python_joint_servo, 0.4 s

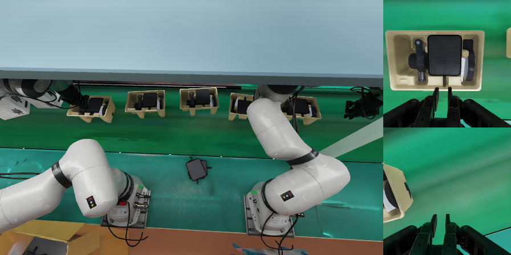R joints -154 -81 85 -118 80 89 -73, 379 -740 158, 0 0 -100, -34 -94 0, 20. L joints -58 -76 83 -135 75 94 -14, 387 603 163, 1 0 -100, 0 -100 0, 20. Camera -107 -3 919, 46 4 -89, 5 -100 -2
right.servo_j([-2.684, -1.421, 1.484, -2.056, 1.396, 1.562, -1.267])
right.gripper.move(0.020)
left.servo_j([-1.011, -1.334, 1.441, -2.350, 1.314, 1.646, -0.241])
left.gripper.move(0.020)

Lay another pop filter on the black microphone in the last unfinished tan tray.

finish()
